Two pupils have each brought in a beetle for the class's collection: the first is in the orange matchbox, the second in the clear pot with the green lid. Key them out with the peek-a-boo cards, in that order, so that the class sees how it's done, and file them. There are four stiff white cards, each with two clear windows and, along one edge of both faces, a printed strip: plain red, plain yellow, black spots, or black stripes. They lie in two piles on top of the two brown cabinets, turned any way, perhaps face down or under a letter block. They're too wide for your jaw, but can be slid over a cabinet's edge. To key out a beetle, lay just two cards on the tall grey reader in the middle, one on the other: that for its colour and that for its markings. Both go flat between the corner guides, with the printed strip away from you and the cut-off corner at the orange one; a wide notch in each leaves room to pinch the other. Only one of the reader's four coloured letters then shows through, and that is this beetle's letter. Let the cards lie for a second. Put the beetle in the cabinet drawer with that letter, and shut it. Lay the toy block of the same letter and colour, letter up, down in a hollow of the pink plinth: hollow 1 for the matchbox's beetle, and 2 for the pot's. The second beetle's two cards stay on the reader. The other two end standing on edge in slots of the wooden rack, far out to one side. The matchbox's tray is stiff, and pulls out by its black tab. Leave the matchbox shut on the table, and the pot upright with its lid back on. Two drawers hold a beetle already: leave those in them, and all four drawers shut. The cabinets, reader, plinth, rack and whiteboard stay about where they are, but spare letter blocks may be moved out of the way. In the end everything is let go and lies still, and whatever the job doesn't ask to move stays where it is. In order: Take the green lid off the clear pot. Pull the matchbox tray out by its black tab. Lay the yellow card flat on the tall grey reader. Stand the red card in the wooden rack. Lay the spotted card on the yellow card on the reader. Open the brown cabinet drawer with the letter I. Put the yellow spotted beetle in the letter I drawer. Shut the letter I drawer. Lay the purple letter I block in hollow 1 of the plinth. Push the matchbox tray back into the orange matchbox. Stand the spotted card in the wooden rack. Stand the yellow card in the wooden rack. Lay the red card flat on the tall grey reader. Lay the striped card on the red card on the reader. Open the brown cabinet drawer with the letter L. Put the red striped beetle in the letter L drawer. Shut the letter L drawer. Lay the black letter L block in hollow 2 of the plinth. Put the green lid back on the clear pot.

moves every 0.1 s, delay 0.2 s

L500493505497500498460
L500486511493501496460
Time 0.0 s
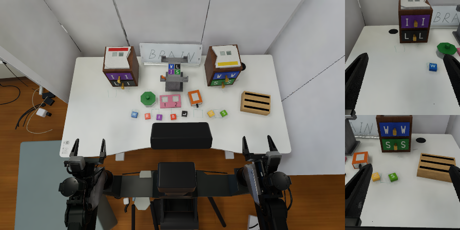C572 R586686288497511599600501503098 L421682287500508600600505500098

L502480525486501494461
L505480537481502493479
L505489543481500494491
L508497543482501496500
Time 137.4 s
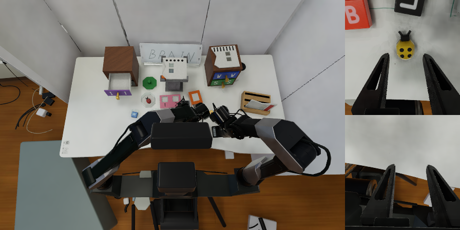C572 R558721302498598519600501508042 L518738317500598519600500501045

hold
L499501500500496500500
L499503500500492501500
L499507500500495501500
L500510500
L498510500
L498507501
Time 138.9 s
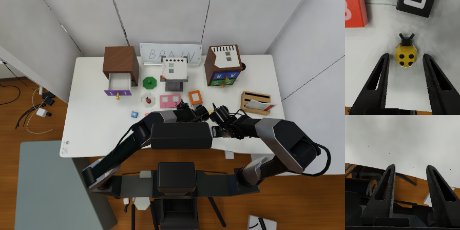C572 R558721302498598519600501508042 L518744316499598518600500508045

L499501501500500500465
L499501501500500500465
L499500501500500500478
L499500501500500500488
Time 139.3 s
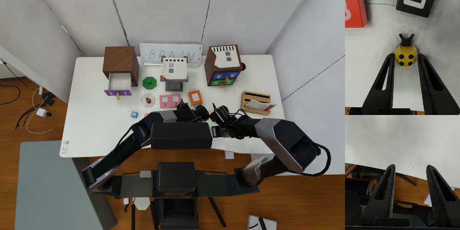C572 R558721302498598519600501508042 L518744316499598518600500508028

L499500501500500500488
L500500500500500500488
L501488499
L502476499
L504468500
L505465501
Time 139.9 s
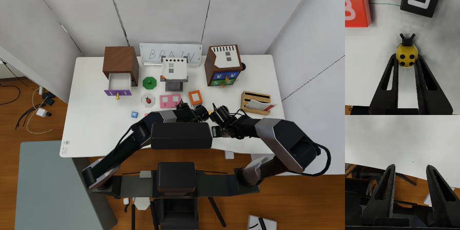C572 R558721302498598519600501508042 L517743316497599517600501508023

L504477500
L504489499
L503496499
L502499498
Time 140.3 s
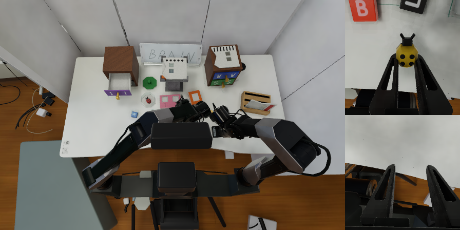C572 R558721302498598519600501508042 L518733317498598518600500508023

L502499498
L502499498
L501499499
hold
